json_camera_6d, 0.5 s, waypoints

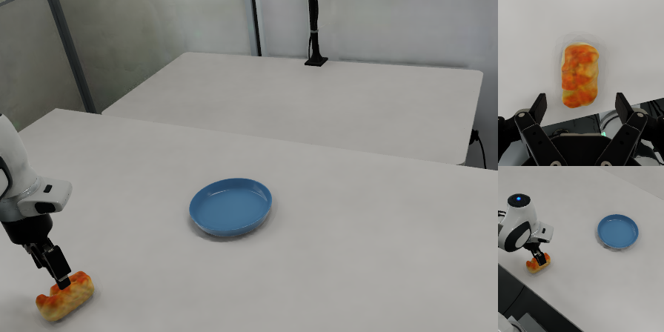R -374 212 933, 12 83 55, 72 31 -63, 88. Camera 731, -12 -82 -55
{"arm": {"position": [-0.374, 0.212, 0.933], "rotation": [0.688, -0.467, 0.555, 0.716, 0.310, -0.626], "gripper": 0.088}}

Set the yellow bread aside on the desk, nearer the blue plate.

{"arm": {"position": [-0.368, 0.255, 0.965], "rotation": [0.697, -0.467, 0.545, 0.708, 0.325, -0.627], "gripper": 0.088}}
